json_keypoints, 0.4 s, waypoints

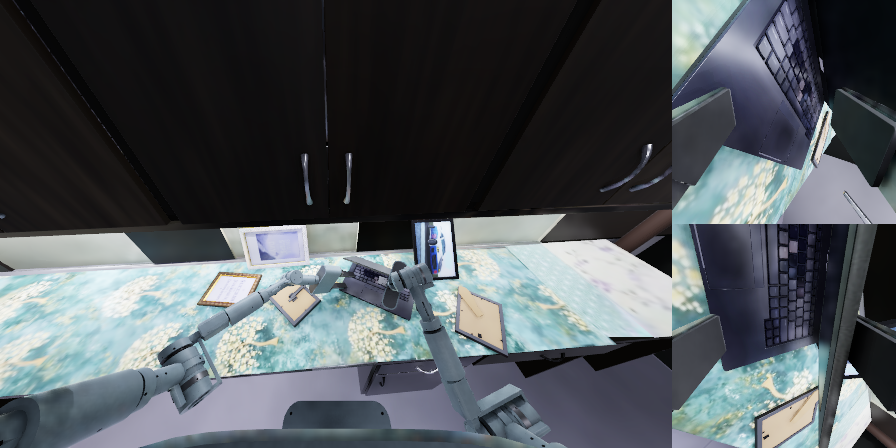R 554 -233 165, 48 -24 -84, 76 -37 54, 88. L 643 -55 77, 33 -80 -50, 18 -47 87, 71. Base. Camera 119 1 858, 77 0 -64, 0 -100 0
{"right": {"points": [495.7, -204.3, 265.6, 512.9, -212.8, 135.4, 594.8, -252.4, 193.6]}, "left": {"points": [603.2, 41.2, 137.0, 650.8, -76.2, 116.3, 634.7, -33.6, 37.6]}, "base": [0.0, 0.0, 0.000]}

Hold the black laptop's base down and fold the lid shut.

{"right": {"points": [489.9, -204.7, 257.3, 502.4, -211.5, 126.7, 585.4, -251.8, 180.5]}, "left": {"points": [597.8, 47.9, 145.7, 643.9, -66.0, 118.4, 630.0, -30.4, 52.5]}}
